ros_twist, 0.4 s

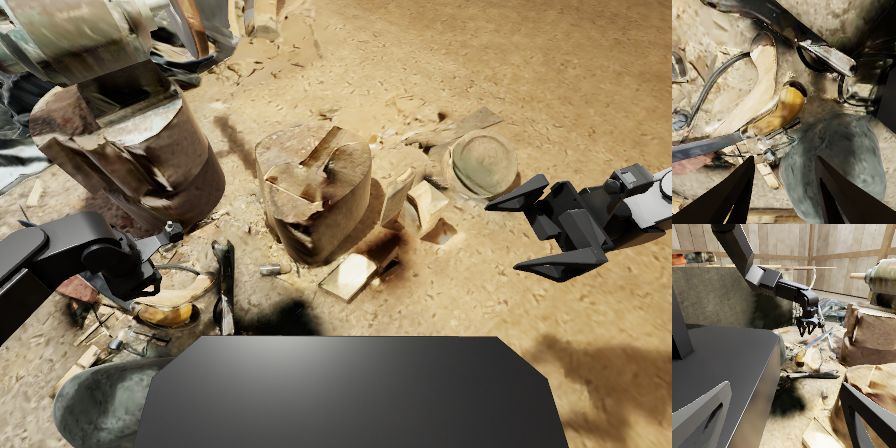R 401 -201 418, -16 99 -1, 99 16 0, 85. L 407 384 203, -3 4 -100, -75 -66 0, 47. Base. Camera 217 24 759, 50 0 -87, 0 -100 1

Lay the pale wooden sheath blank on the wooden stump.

right_twist: {linear: {x: 0.000, y: 0.000, z: 0.000}, angular: {x: 0.00, y: 0.00, z: 0.00}}
right_gripper: {position: 0.085}
left_twist: {linear: {x: 0.000, y: 0.000, z: 0.000}, angular: {x: 0.00, y: 0.00, z: 0.00}}
left_gripper: {position: 0.047}
cmd_vel: {linear: {x: 0.013, y: 0.026}, angular: {z: -0.101}}
